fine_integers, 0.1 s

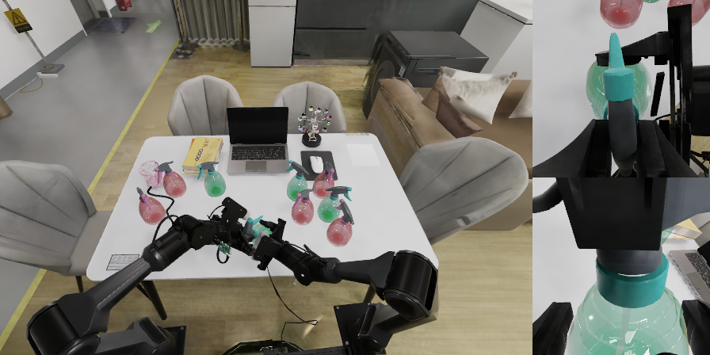R 269 7 143, 70 60 -40, 70 -44 56, 69. L 236 42 211, 36 -50 -78, -73 -67 9, 14. Camera -115 0 864, 66 -3 -75, -5 -100 0
26857,660,14284,-20166,-16422,-17104,6924,23552,4178,21080,24737,-10376,7973,1423

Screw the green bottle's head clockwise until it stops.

26753,645,14086,-20204,-16428,-17027,4620,23530,4239,20975,24796,-10254,7889,3828
